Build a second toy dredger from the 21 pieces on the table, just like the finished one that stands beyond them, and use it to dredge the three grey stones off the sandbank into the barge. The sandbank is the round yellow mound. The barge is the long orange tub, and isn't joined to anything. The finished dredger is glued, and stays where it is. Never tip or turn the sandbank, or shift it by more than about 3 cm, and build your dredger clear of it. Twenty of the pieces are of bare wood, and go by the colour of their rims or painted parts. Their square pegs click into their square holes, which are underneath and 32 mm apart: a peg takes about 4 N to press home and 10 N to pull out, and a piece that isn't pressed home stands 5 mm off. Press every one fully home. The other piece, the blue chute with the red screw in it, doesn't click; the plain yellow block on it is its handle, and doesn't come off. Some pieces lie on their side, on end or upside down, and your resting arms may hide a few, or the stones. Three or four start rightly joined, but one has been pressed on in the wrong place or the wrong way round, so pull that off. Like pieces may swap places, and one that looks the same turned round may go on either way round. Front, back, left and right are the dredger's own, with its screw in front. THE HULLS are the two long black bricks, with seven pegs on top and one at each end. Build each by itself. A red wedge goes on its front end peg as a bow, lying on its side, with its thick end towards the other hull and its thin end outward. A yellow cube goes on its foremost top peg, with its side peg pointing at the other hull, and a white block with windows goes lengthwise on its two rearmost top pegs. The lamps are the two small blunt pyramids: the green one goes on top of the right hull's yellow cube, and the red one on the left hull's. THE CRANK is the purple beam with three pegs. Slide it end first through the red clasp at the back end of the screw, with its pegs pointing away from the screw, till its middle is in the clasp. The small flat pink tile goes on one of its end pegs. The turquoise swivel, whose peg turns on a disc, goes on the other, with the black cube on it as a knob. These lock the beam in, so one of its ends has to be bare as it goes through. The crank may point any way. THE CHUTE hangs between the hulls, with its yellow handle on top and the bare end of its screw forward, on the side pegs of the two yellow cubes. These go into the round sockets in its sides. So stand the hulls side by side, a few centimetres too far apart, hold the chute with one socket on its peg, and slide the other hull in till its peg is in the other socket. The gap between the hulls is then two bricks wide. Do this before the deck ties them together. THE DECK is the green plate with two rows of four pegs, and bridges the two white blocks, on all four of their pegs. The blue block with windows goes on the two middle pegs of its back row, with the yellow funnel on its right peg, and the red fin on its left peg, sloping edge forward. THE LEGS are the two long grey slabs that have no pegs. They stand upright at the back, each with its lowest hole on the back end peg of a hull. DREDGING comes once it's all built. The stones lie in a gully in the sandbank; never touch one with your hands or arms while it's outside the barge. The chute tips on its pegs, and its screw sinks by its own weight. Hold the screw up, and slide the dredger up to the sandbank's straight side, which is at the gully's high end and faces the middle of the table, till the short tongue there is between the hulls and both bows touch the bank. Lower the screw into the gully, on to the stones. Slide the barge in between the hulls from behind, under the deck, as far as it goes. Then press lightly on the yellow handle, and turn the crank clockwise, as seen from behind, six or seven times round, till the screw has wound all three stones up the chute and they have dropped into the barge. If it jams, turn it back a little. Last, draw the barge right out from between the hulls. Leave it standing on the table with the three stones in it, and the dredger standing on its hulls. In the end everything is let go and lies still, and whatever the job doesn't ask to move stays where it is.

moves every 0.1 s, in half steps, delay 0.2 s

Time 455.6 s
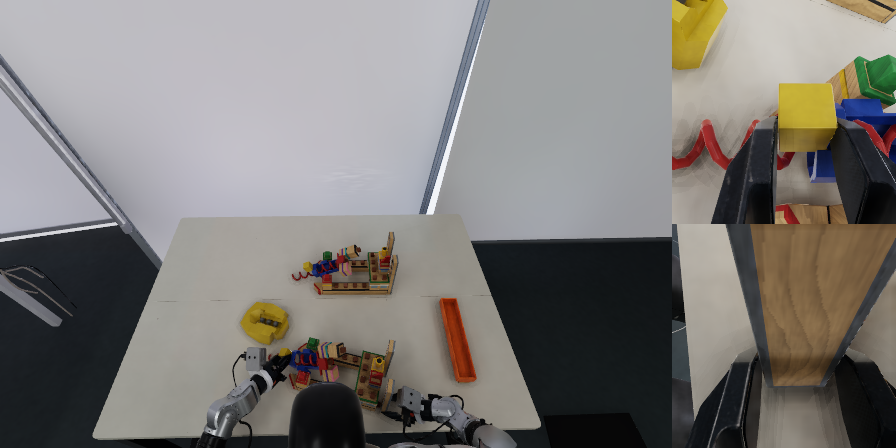C547 R531746311417551521524499597031e577689275 L463734341546544577584450478024e427717263

R493504501
R494504503
R494504503
R494502503
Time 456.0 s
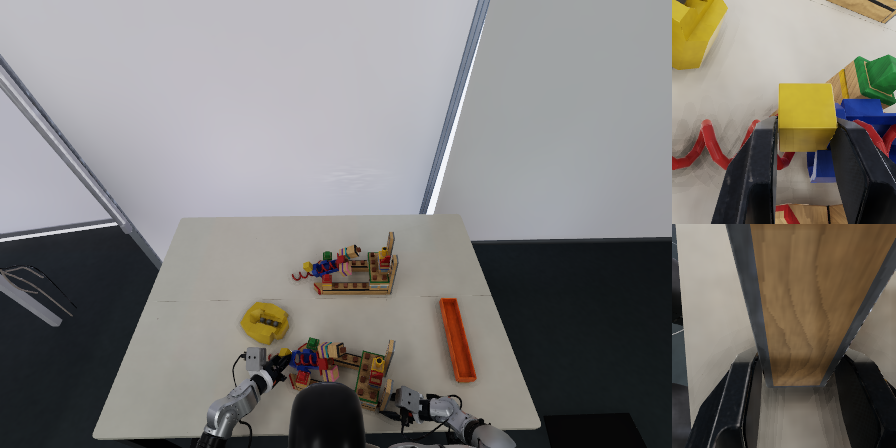C547 R530746311416550521524498597031e577690275 L463734341546544577584450478024e427717263

R493502501
R496502501
hold
hold
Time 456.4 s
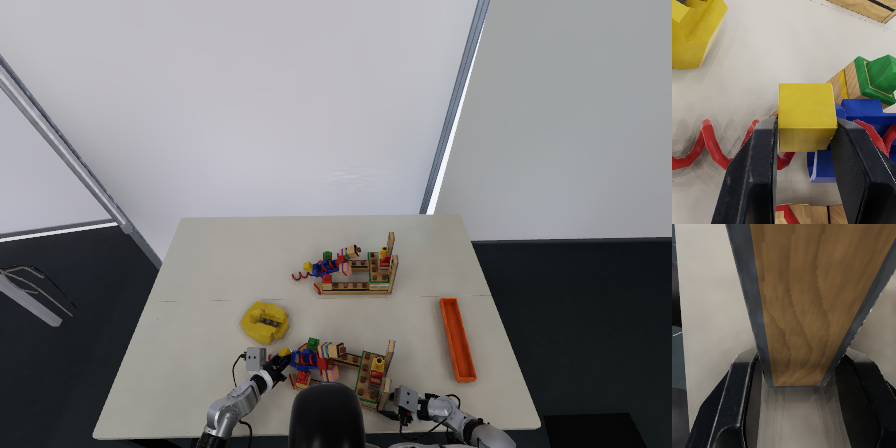C547 R529746312416550521524498597031e577690275 L463734341546544577584450478024e427717263

hold
R486492506501498504490 L511506491497506497490
R473484510506498508490 L522510483493510496490
R465476513509498511490 L532514476490514493490
R461468517511498514490 L542520469489518492490
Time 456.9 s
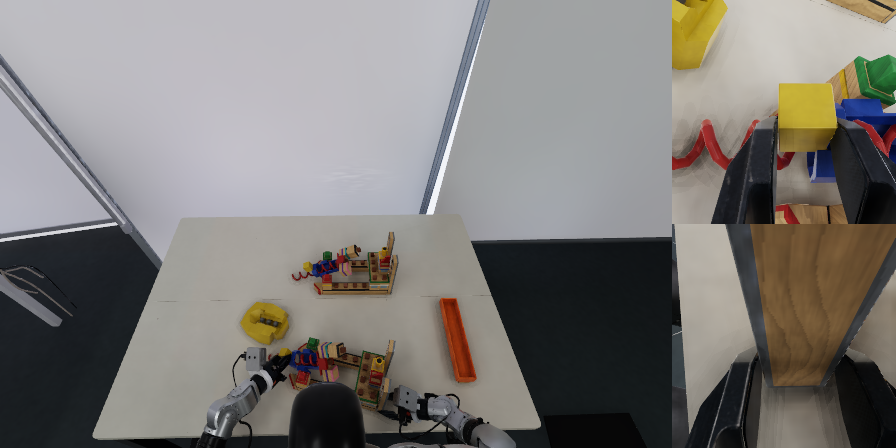C547 R529746312416550521523498597031e577690275 L463734341546544577584450478024e427717263

R466470514511498517490 L541518470489516492490
R466470514511498523490 L539518471489516492490
R480480509509498514490 L525510480494510494490
R489488506504500507490 L514506489496506496490
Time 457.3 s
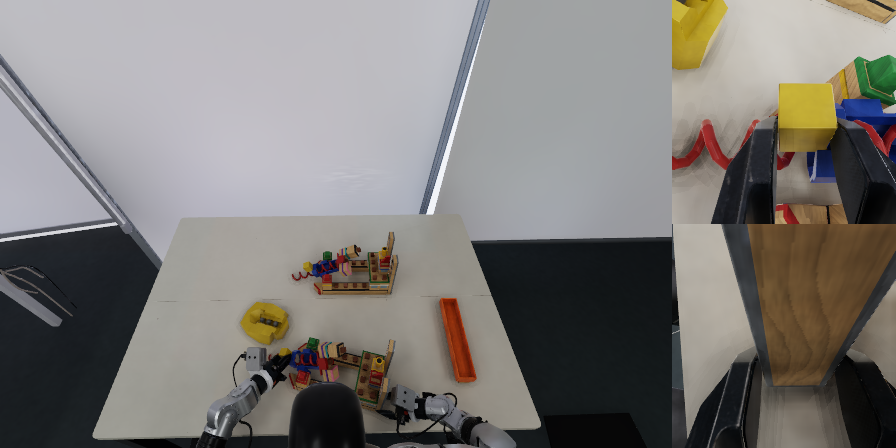C547 R528746312417551521523498597031e577689275 L463734341546545577584450478024e427717263

R493492501501500504490 L507502493499504499490
R497496500501500501490 L501502496499502499490
R497496500 L504502496
R501500499500500500490 L500502497500502500490
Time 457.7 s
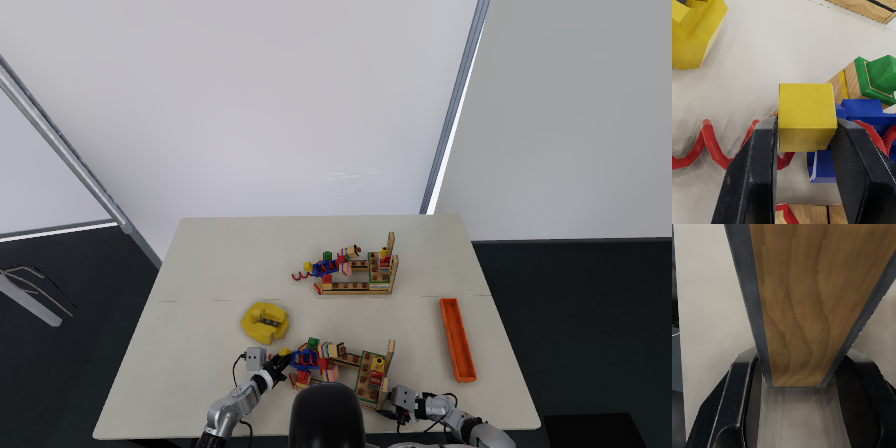C547 R528746312416550521523498597031e577690275 L463734341546545577584450478024e427717263

R506504497499500499490 L497502500500500500490
R510506496497502497490 L493502501500498503490
R513510496497502494490 L487500504500496503490
R517514494496502493490 L485500507501494504490
